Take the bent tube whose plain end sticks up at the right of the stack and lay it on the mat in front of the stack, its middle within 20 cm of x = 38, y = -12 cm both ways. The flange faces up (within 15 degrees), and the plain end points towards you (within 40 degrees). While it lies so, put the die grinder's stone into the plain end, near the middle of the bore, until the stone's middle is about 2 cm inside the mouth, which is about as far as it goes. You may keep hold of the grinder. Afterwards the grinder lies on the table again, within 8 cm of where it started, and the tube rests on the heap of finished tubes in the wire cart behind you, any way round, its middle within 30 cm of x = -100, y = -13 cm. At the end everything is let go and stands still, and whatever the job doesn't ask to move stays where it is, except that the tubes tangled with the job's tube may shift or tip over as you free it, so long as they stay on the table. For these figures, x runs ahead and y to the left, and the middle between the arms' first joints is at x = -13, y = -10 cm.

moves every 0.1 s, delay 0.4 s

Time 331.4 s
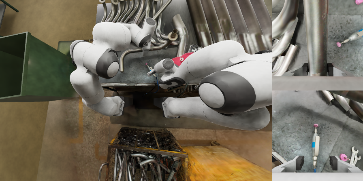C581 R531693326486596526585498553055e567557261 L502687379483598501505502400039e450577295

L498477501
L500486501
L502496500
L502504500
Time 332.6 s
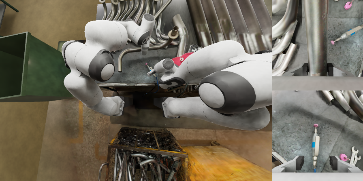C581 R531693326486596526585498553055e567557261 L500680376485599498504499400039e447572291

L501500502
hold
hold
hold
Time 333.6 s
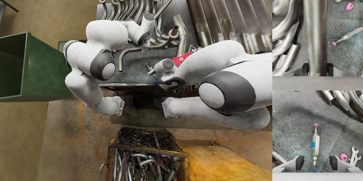C581 R531693326486596526585498553055e567557261 L501680377486599499504499400039e447573292

L373453536510465509490e470478481
L401460521508474507490e475481482
L385454514508470507490e472478477
L366448504510463508490e469476471
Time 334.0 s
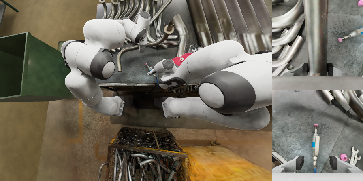C581 R531693326486596526585498553055e567557261 L490679384483599500518503402039e445573292

L397460496508470507490e476480474
L370452486509463508490e470478468
L347445471511456507490e465476461
L381457471509465506490e472480467
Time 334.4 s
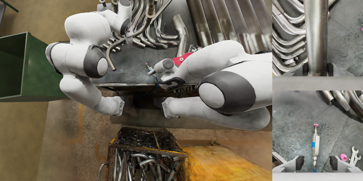C581 R531693326486596526585498553055e567557261 L456667397477597503549514414039e438569289

L359450454510459505490e467479459
L408466461507473504490e477484467
L385460441509462504490e473484459
L362457417510452503490e468483449
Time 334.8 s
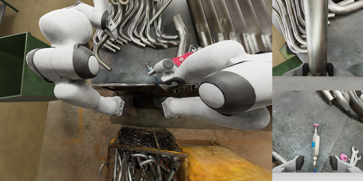C581 R531693326486596526585498553055e567557261 L416653397470595501578525443039e430564284

L391466429508461503490e474487457
L374465403510455501490e471487447
L421476428507470502490e482490458
L412479403508460501490e480491449
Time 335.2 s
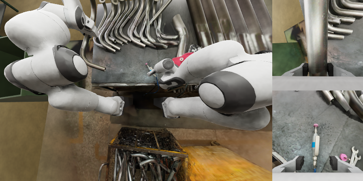C581 R531693326486596526585498553055e567557261 L378641386468595497593531480039e421560275

L405485377509452499490e477493439
L428490400507461499490e481495449
L419497370509452497490e477498437
L446500402507466497490e483499448
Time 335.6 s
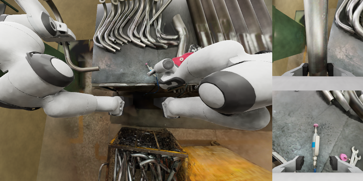C581 R531693326486596526585498553055e567557261 L341632363471595492592530525039e413557265

L450508386508461496490e483502440
L458516375509457494490e484505434
L463526360509450492490e485509429
L476520396507464494490e489508442
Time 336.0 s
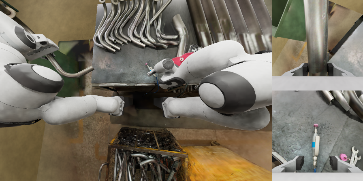C581 R531693326486596526585498553055e567557261 L315630331478597486572526564039e408556253

L486526398507465494490e491511440
L496530408506466493490e493513442
L502535410505464492490e495515445
L506537414505466492490e497516448
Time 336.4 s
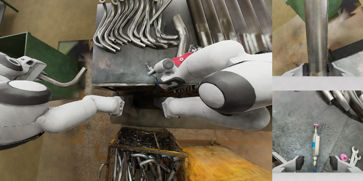C581 R531693326486596526585498553055e567557261 L299636292493599485536516592039e403557239

L509534426504472493490e499516453
L509526447503479495490e500514461
L506515470502487497490e500511472
L501504491500494500490e500506484
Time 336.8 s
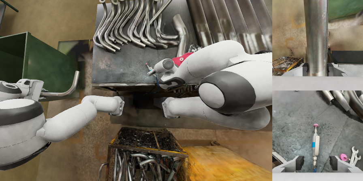C581 R531693326486596526585498553055e567557261 L297647260508599490499510600039e400560225

L497496503
L495492507497501503490
L495491506497502503490
L495491506497502503490
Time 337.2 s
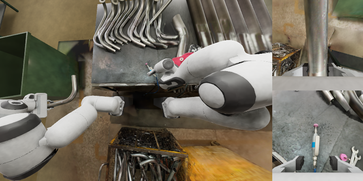C581 R531693326486596526585498553055e567557261 L301658241518598499475506597039e400563214

L495492504497502503490
L496494501
L498496498
L499498496
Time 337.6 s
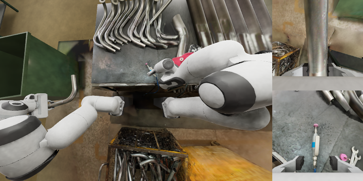C581 R531693326486596526585498553055e567557261 L301658241518598499474506596039e400564213

L500499496
L500500497
hold
hold
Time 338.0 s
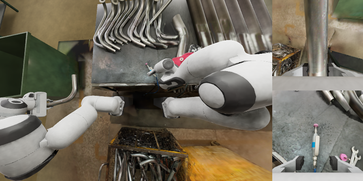C581 R531693326486596526585498553055e567557261 L300656243516599496476508597039e400564213

hold
hold
hold
hold
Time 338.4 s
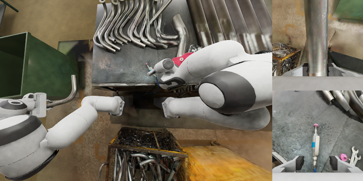C581 R531693326486596526585498553055e567557261 L300656241516599496475508596039e400564213

L498500495501497500490e500501497
L492499477503490501490e501504491
L485499449505478503490e503508481
L478500414507463505490e507514469
L477503377510449507490e512521456
L483504402510459507490e510519461
L492509381511451507490e515524455
